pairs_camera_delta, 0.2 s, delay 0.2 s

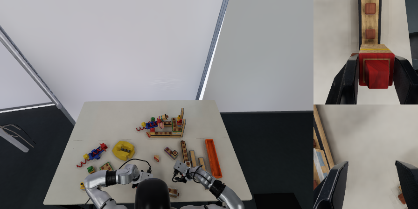R 119 399 871, -50 37 78, 48 -64 60, 47. L -80 445 855, 27 71 65, -20 71 -68, 31. Camera 1015, 0 -67 -74

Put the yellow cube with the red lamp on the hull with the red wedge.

R: rotation rx=-0.1 ry=+0.0 rz=+0.0 grip=+1 | L: position x=-7 y=+9 z=+4 rotation rx=-1.0 ry=-1.1 rz=+0.0 grip=-13
